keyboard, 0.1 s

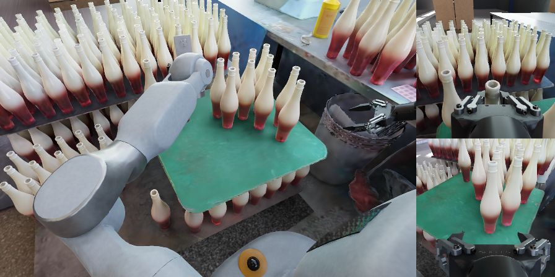R 451 498 546, -69 58 44, 54 0 84, 102. L -104 421 738, -21 44 87, 97 0 23, 28. Camera 705, 0 74 68, 100 0 0

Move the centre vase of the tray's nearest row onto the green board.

L> d2 f4 w1 x28
